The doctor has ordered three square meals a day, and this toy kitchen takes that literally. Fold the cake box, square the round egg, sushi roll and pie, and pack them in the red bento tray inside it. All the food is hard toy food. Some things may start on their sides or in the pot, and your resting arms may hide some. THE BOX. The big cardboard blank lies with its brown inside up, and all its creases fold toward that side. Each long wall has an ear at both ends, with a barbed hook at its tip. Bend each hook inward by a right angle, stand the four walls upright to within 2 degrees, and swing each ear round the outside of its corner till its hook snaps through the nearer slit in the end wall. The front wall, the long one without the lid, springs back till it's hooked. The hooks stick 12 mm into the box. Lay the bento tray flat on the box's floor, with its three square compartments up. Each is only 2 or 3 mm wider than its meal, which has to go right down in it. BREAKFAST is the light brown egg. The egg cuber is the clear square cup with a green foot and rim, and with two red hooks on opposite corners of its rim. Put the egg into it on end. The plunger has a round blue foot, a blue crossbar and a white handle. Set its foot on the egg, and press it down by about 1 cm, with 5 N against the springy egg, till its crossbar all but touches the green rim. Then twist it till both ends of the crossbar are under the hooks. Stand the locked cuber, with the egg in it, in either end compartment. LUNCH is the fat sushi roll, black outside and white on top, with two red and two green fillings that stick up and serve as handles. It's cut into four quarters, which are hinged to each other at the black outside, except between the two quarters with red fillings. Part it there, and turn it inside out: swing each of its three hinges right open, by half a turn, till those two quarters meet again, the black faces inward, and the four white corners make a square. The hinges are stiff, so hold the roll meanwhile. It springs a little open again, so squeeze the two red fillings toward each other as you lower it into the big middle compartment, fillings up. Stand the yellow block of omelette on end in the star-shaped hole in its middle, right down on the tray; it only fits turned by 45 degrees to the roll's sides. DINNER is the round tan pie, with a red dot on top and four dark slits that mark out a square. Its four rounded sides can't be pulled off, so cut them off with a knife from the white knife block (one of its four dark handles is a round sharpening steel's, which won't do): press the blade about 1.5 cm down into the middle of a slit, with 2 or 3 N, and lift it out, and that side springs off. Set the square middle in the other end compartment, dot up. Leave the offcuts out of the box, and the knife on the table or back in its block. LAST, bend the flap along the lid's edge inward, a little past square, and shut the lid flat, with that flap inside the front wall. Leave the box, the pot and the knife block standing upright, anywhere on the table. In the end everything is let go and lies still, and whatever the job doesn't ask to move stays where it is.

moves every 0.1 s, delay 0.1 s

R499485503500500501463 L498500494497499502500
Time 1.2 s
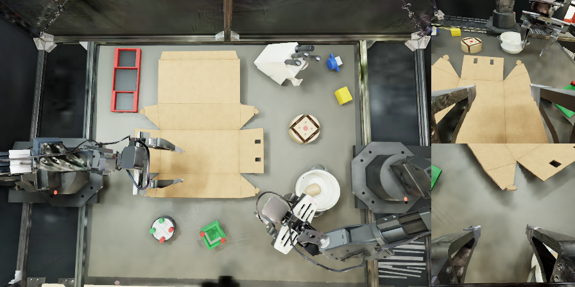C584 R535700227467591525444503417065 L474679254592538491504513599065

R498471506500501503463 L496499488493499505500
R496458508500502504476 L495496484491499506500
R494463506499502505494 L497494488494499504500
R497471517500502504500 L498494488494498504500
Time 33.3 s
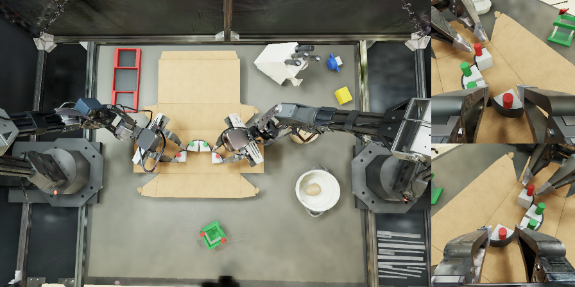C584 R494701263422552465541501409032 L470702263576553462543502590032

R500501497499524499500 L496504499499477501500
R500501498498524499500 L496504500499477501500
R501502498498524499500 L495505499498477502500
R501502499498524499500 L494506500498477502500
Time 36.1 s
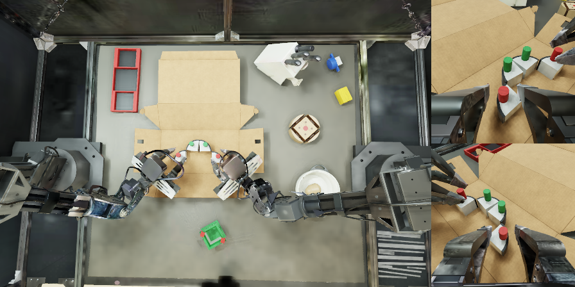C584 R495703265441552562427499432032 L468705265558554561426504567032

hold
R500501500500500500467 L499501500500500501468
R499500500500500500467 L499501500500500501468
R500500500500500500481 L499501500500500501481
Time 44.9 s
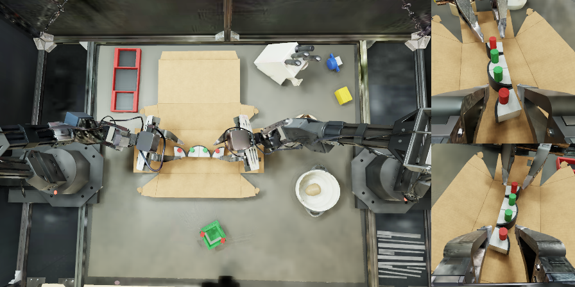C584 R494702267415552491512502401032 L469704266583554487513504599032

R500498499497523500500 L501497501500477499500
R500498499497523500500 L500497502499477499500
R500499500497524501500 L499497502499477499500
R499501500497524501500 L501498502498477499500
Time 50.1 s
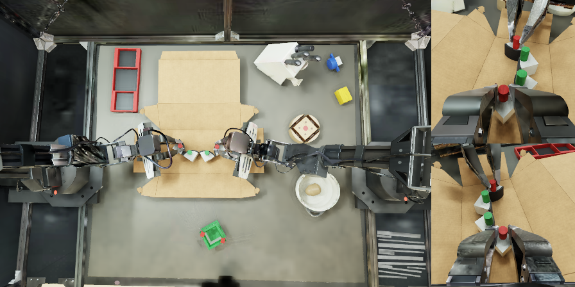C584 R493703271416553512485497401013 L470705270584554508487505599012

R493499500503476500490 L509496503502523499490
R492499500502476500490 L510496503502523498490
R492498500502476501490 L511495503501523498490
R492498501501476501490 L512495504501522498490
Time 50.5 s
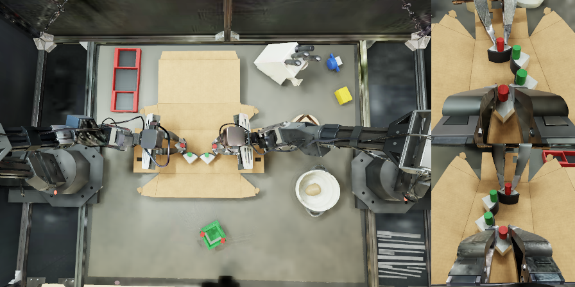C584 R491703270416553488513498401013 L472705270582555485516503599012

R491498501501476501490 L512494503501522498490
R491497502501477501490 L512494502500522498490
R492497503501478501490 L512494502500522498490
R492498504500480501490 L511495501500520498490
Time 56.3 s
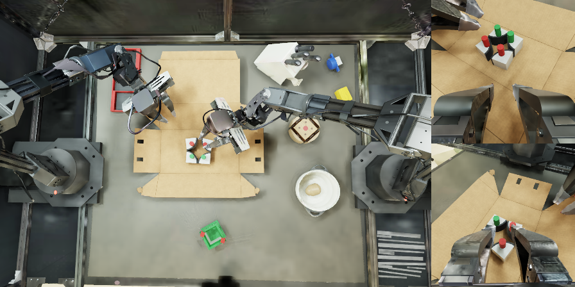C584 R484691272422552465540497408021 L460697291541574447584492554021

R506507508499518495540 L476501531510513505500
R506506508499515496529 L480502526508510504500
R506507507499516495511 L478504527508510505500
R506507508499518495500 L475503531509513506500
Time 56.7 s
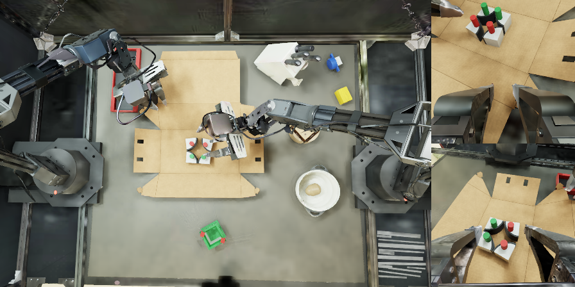C584 R484691272418553478523494403063 L454696299531581451591490541021

R506507507499515495500 L479502526507511505500
R506507506499515495500 L478502529507511505500
R506508508499518494500 L475502531508513506500
R506508508499515495500 L479502526506511505500
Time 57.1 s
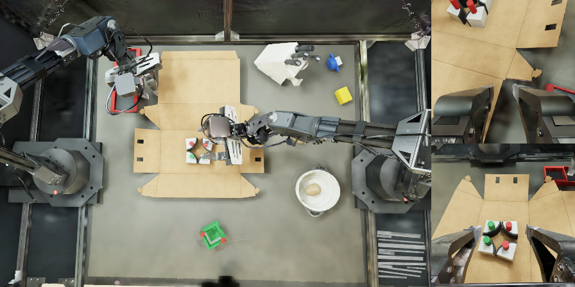C584 R483691272417556493503492400064 L446697308519587455596492525021

R505505508499516495500 L477504528506511506500
R503503510499518495500 L474505532507513507500
R504503509500514495500 L478505527505511506500
R503507507499514495500 L479513526504510506500
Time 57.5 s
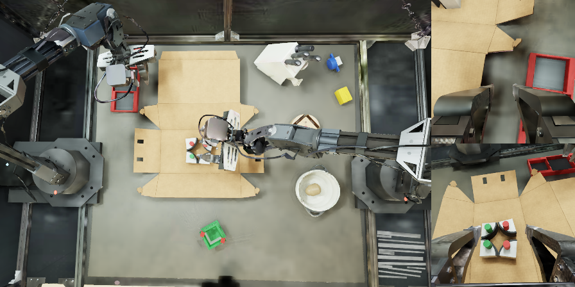C584 R483691271420560506485490402064 L439698317508591460599496511021

R502510510499516494500 L478520526504511506500
R503510510499515494500 L482519522504509505500
R502510508498516493500 L487519512502505504500
R502509510498518493500 L491521501500502503500
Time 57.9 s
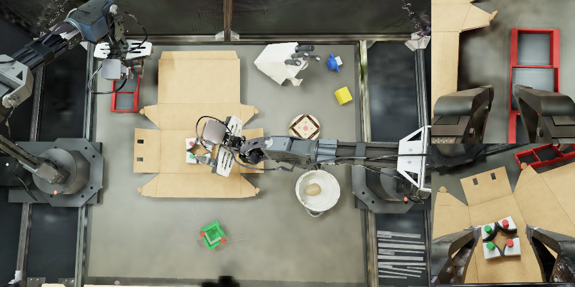C584 R483691271425563517468487406064 L434703322499593464600501500021

R503511509498514494500 L493516499
R503510509498514493500 L494511498
R502510511497518492500 L495506499
R502510510496520491500 L496504499
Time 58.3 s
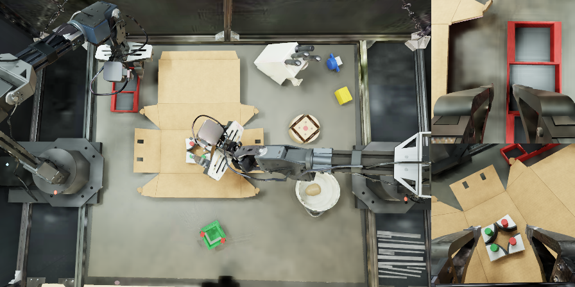C584 R482691272433569528449485415064 L434706322499593464600501500021

R502510509495521491500 L495505499
R502510509494521491500 L495505499
R502509509494521491500 L496503500
R502508510493520492500 L498501500
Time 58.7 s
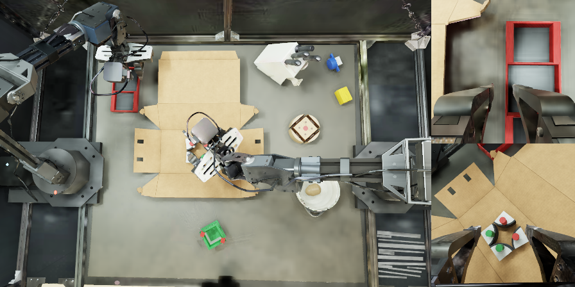C584 R482692271447577535429482432064 L433707322498593463600502499021

R503508511493520491500
R502507511492520491500
R502508510492519491500
R502507511491519491500
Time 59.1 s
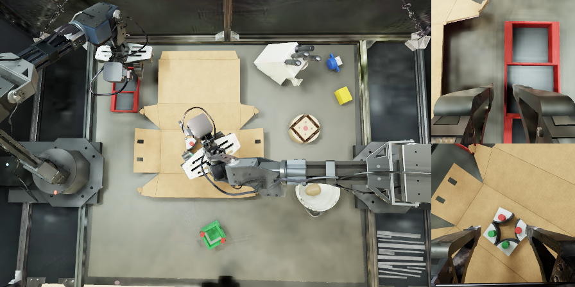C584 R481692270462586535414481452064 L433707322497593463600503499021

R502506512491519491500
R503506515490519491500
R503506516490519491500
R503505518489519490500
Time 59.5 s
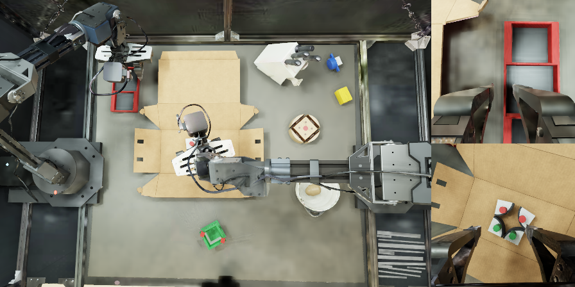C584 R481692267476593527405483473064 L432707322497593463600503499021

R503504518488518490500
R504505518488517490500
R503505517487517490500
R503507517487515489500
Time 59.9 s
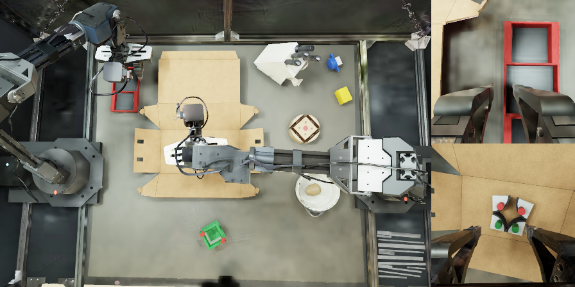C584 R480692267489599512401490492064 L432707322497593463600503499021

R504508517486515489500
R505507518492511492500
R505506519498506495500
R505505518501504497500
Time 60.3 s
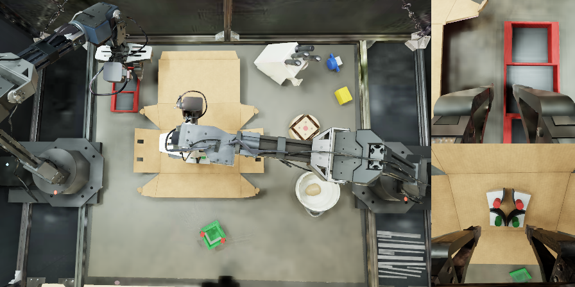C584 R480693267497600498400497504064 L432707322497593463600503499021

R505505517502503497500
R506508517503503498500
R506511517503503498500
R507512515502502498500
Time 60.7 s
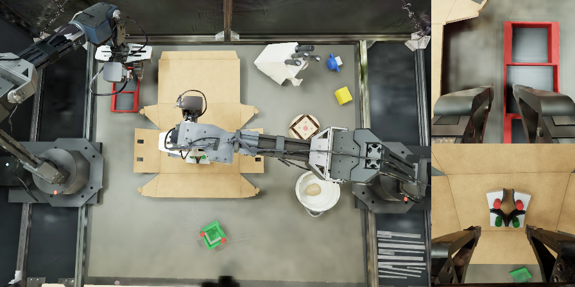C584 R480694267498600498400498504064 L432707322497593463600503499021

R507511514502502498500
R507510513502502498500
R507508512502502498500
R507506513502502498500
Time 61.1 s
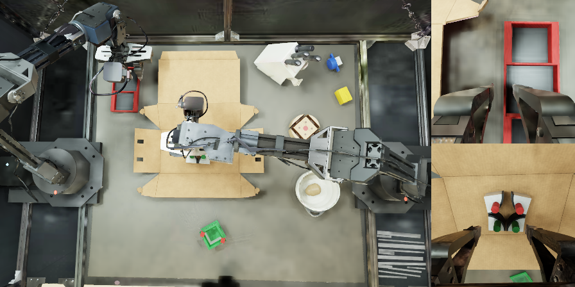C584 R480697268498600498400498504064 L432707322497593463600503499021

R506503513502502498500
R505502514502502498500
R505502513502502498500
R505502514502502499500
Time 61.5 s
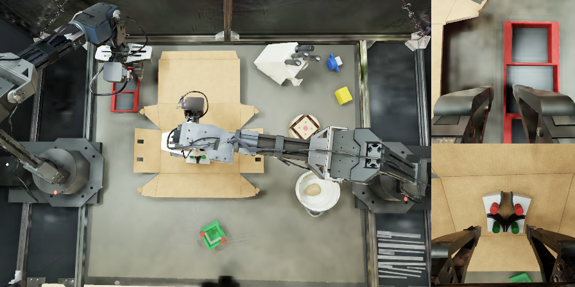C584 R480697268499600498400499504064 L432707322497593463600503499021

R504502511
R503500506
R502498503
R500498499
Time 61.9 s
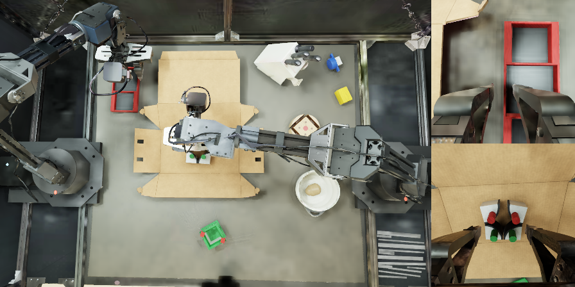C584 R482698271500600500400500506064 L432707322497593463600503499021

R500498499
R499497499
R500497499
R500497499
R499497499
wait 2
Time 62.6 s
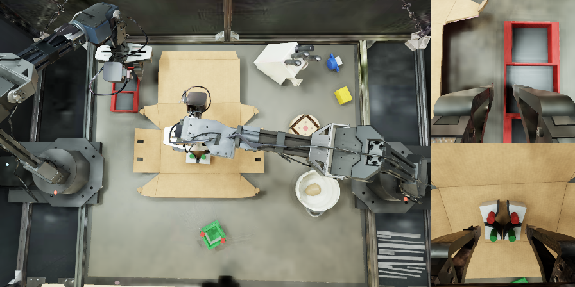C584 R482698271500600500400500506064 L432707322497593463600503499021

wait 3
R500506499
R500510500
R500513499500500499500
R501513499
R502514499
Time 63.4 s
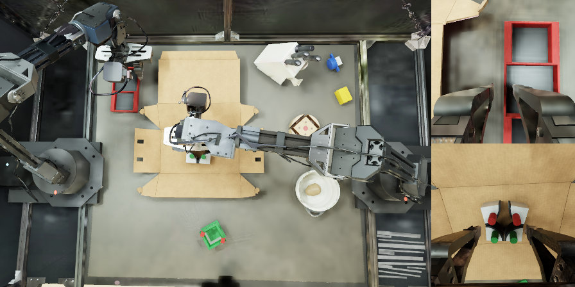C584 R481699272498600500400498506064 L432707322497593463600503499021

R502515498
R502516499
R502517499
R502518499
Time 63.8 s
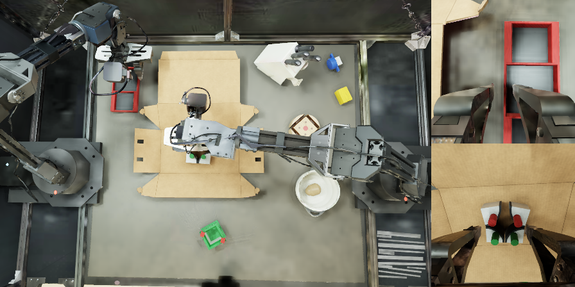C584 R481701272497600500400497506064 L432707322497593463600503499021

R502517499
R503516499
R504514499
R504514499
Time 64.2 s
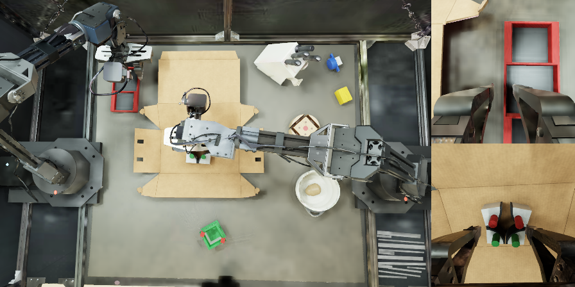C584 R481701272497600500400497506064 L432707322497593463600503499021

R503514499
R503513499
R503511499
R501505500
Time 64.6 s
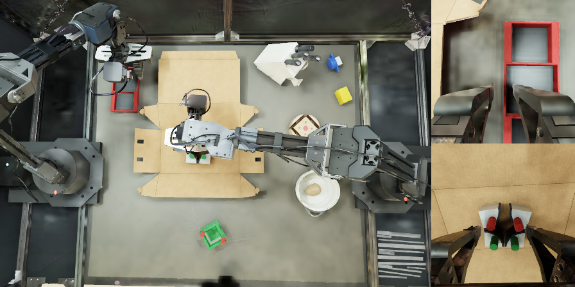C584 R481704271499600500400499506064 L432707322497593463600503499021

R501503500
hold
hold
hold
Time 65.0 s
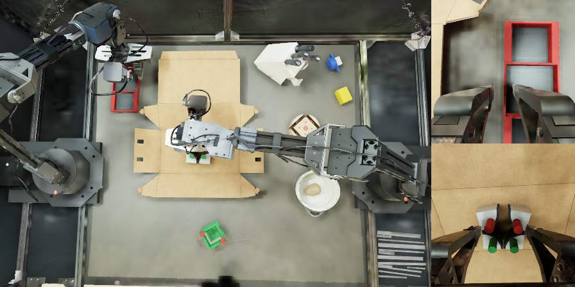C584 R481705271500600500400500506064 L432707322497593463600503499021

R500500500500500500465
R500500500500500500465
R500500500500500500478
R500501500500500500484
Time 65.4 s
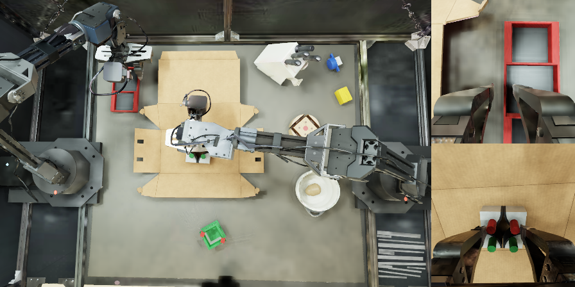C584 R481705271500600500400500506047 L432707322497593463600503499021

R500500500500500500484
R500500501500500500484
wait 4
L500505500
L500509501
L499511501
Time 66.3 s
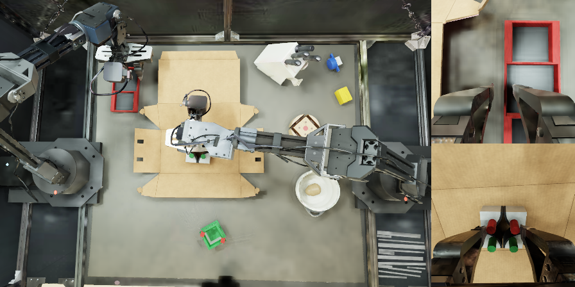C584 R481705271500600500400500506047 L433708322497593463600502499021

L498510500
L498509498
L498510498
L498510497
